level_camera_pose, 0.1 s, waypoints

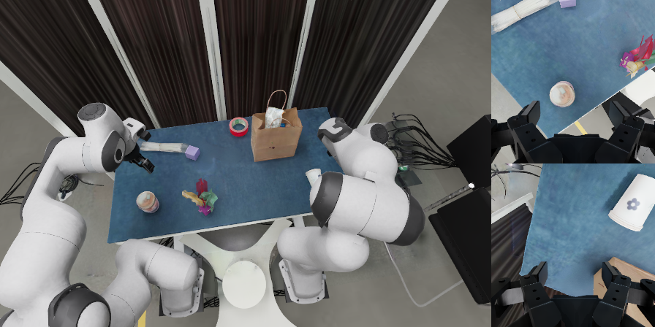R 384 999 609, -9 91 41, -84 16 -52, 65. L -396 855 450, 1 100 4, 87 1 -49, 82. Camera 1202, -1 88 47, 100 2 0
R596750402491591541416516448065 L401714362501600504587501451082

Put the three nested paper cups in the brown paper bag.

R594757401491590543413513453065 L386712354498600504587504452082
